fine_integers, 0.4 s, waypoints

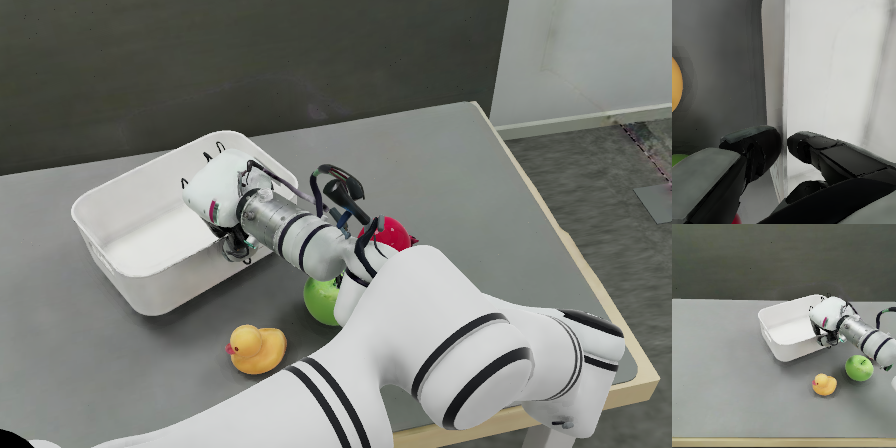R 430 114 108, 34 4 -94, 87 37 33, 3, tips 19 56 153, 17 83 159, 3 66 88, -17 69 82, -36 70 77. Camera -274 154 849, 67 -18 -72, -26 -96 0
42964,11362,10794,15914,23732,3315,296,1873,5649,15291,1707,8304,15894,277,6603,8773,-1669,6871,8159,-3643,6953,7690

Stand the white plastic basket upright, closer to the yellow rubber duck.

33782,17879,10588,10563,27091,4062,0,1869,5666,15282,1706,8293,15890,277,6603,8772,-1669,6871,8159,-3643,6953,7690
